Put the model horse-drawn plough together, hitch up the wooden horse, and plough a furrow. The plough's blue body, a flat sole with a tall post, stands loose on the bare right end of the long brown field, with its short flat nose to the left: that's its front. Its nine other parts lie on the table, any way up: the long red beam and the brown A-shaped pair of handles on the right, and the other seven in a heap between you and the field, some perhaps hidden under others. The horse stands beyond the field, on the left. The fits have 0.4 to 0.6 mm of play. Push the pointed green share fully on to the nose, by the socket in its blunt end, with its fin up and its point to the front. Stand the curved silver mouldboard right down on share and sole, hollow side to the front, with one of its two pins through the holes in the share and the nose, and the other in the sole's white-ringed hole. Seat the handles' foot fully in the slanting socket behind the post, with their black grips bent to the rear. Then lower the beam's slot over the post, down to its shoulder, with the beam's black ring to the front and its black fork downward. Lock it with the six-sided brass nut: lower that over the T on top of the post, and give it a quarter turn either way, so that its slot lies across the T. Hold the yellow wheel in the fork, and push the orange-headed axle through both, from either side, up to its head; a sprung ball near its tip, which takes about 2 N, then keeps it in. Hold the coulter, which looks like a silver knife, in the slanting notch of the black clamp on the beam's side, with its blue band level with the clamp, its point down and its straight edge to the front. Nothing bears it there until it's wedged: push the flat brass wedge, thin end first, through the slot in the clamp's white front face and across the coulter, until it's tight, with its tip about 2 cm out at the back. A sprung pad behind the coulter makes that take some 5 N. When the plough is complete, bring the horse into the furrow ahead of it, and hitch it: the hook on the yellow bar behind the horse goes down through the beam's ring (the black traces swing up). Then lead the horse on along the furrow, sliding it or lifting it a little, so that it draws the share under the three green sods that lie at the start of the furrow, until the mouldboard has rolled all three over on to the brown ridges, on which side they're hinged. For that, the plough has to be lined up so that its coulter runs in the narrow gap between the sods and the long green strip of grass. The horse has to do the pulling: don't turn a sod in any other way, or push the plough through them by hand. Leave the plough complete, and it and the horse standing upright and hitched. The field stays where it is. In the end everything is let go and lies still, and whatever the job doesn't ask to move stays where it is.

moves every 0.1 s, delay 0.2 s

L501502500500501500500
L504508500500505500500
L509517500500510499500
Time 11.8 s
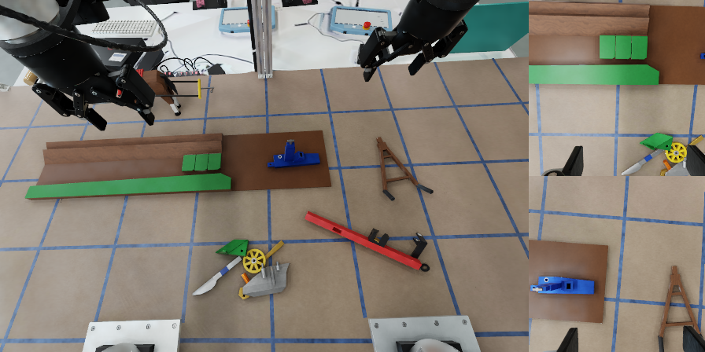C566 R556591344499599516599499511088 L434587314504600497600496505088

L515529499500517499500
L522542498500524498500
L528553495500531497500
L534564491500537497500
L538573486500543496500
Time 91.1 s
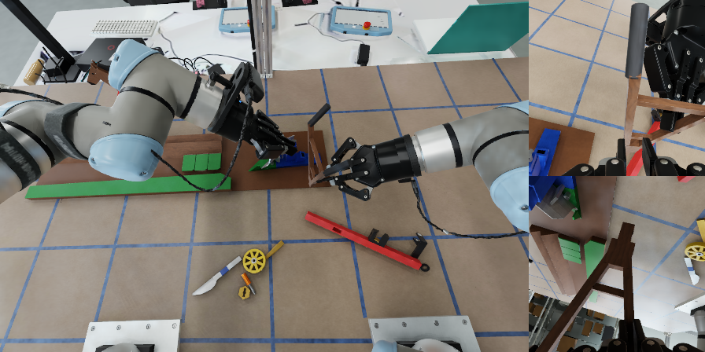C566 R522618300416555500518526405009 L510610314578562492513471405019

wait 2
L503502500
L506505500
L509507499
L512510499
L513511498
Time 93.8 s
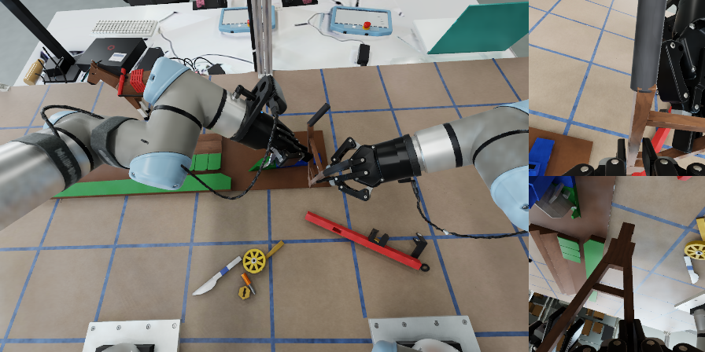C566 R522618300416555499518526405009 L519616314578562492513471405019

L503505499
L503505499
L502504499
L502503498
L501503498
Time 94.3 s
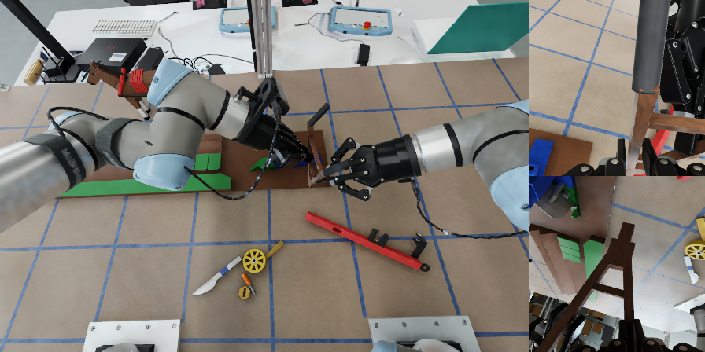C566 R522618300416555499518526405009 L520617314578562492513471405019

L501502498
L500502499
hold
hold
L500501500500499500481
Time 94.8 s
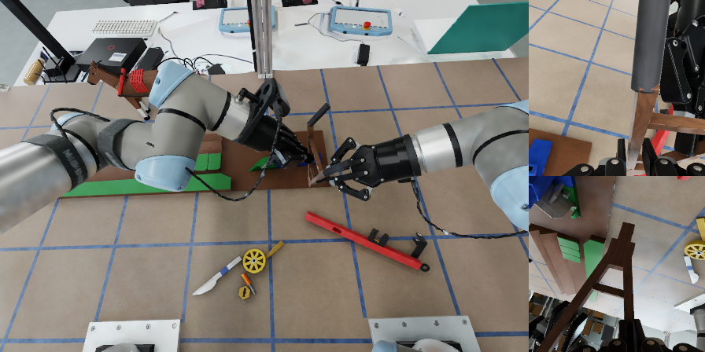C566 R522618300416555499518526405009 L521617314578562492513471405019

L500500500500499500481
L500500500500499500481
hold
L500499500500500500491
L500499500500500500491
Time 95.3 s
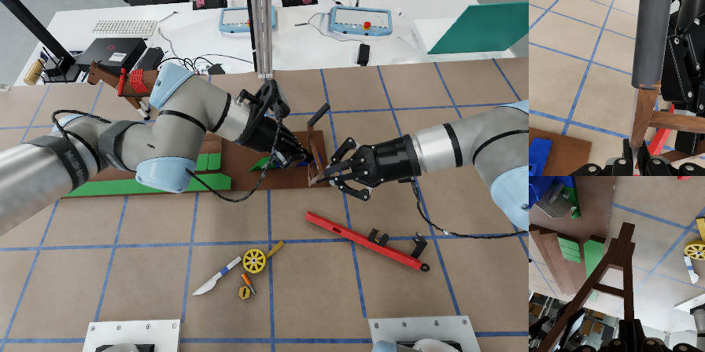C566 R522618300416555499518526405009 L521618313578562492514471405009

L500499500500500500491
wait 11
R500500500500500500514
R500500500500500500514
R500500500500500500514
R500500500500500500514
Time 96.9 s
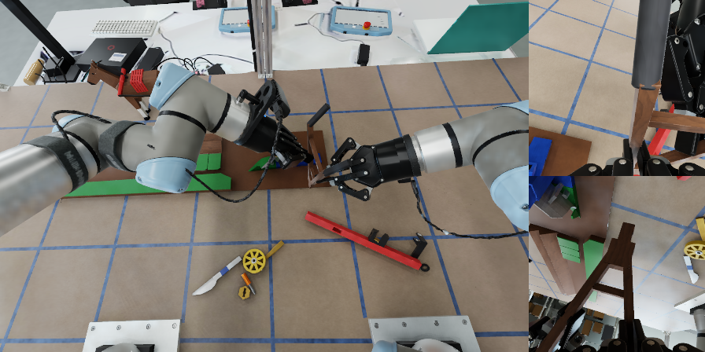C566 R522618300416555499518526405009 L521618313578562492514471405009

R500500500500500500509
hold
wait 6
R515489500
R531479500
R531479501
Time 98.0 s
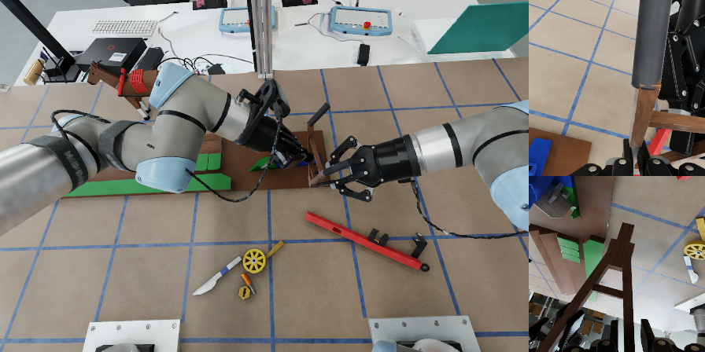C566 R522618300416555499518526405023 L521618313578562492514471405009

R525483501
R516489500
R508494500
R504496500
R502498500
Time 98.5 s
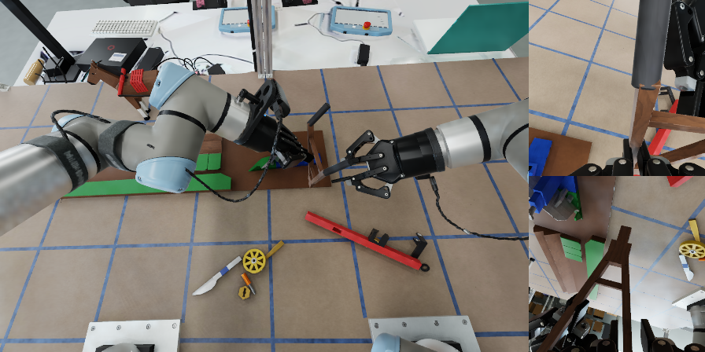C566 R529613300416554499518526405023 L521618313578562492514471405009

hold
hold
hold
R501500502
R503501505502498500500
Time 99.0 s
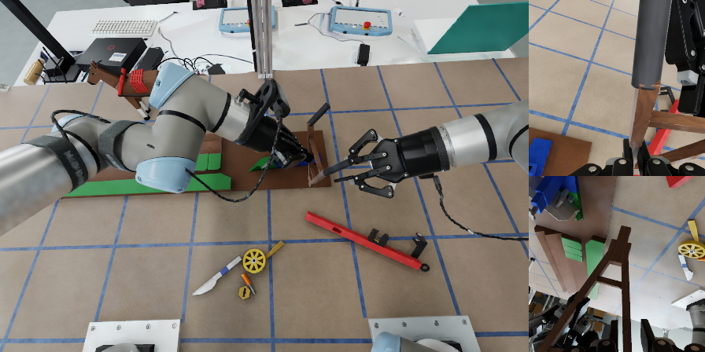C566 R530613300416555499518526405023 L521618313578562492514471405009

R507503510505496500500
R513505516509493500500
R518508522512491501500
R524510528515488501500
R530513533518486501500
R535516537521483501500
R539519540523481502500
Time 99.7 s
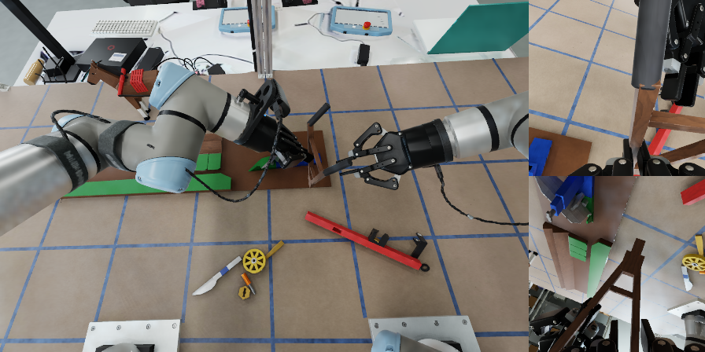C566 R534614305416555498525535410023 L521618313578562492514471405009

R543522542525480502500
R546525543527479503500
R548529543528478503500
R549531542528478504500
R550533541528478504500
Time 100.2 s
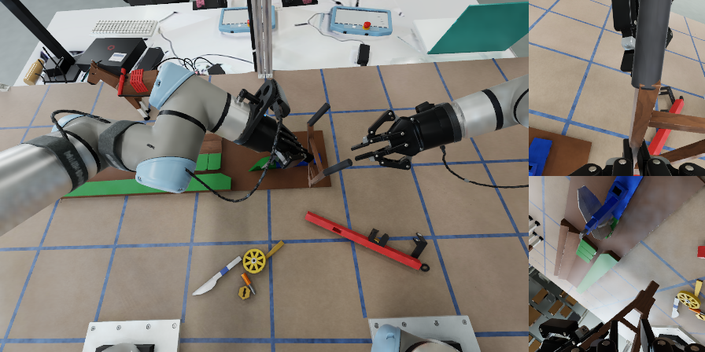C566 R546619317416554495540556428023 L521618313578562492514471405009

R549535538528479505500
R548536535527480505500
R545535531526481505500
R542534528524482505500
R538532523521484505500
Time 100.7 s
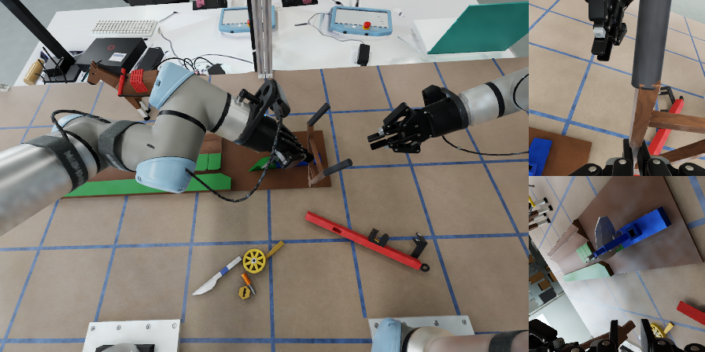C566 R561628329415552492550575458023 L521618313578562492514471405009

R532528519518487505500
R526524515514489504500
R519518510510493503500
R512512507506495502500
R507508504504497501500
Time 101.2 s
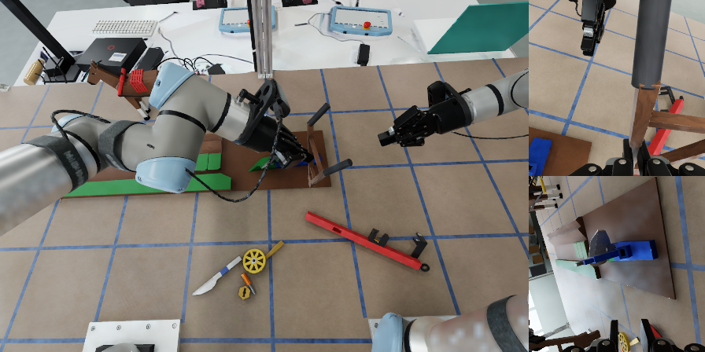C566 R572637336414550490551584483023 L521618313578562492514471405009

R503505502
R501503501
R500502500
R500502500
hold
